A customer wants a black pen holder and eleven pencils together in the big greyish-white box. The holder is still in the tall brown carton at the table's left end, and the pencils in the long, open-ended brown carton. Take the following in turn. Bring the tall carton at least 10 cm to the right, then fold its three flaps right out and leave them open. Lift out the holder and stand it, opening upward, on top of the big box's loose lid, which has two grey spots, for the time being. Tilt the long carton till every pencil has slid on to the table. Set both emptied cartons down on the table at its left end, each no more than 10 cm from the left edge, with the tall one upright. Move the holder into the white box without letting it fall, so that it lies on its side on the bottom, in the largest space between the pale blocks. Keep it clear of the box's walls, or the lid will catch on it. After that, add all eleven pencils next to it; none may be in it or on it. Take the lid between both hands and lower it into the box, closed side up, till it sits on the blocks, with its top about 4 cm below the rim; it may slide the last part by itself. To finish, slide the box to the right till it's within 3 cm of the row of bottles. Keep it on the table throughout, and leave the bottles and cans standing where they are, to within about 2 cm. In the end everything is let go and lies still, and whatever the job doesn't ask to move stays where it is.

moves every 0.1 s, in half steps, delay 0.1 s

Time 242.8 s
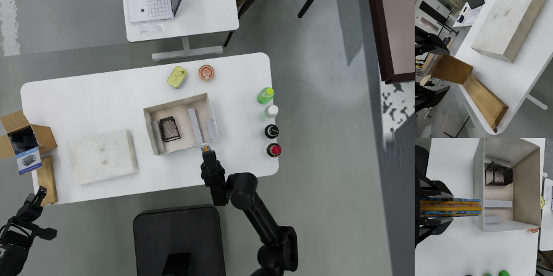C587 R505801240489590543597500525038e560755160 L330800211488571570420535451060e324698113

R465482556
R465486558e474484553
R460492564500500504500e469480559
R462490568
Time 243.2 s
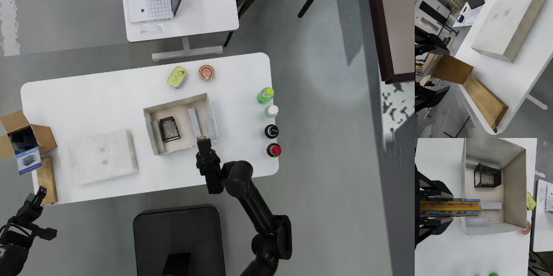C587 R500799251487590543597502525038e554754171 L330800211488571570420535451060e324698113

R460490568
R456492567502498504500
R456490565
R458488566e458466554
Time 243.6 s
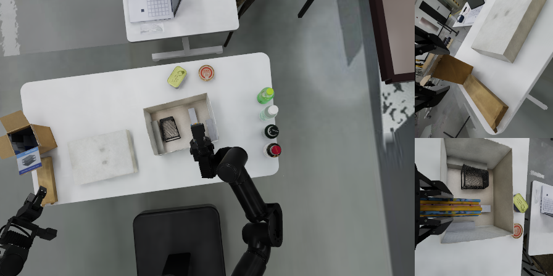C587 R493799265486589543597503525038e546750181 L330800211488571570420535451060e324698113

R454490567500500504500e456460553
R462488566
R458492566502500504500
R454500565501498506500
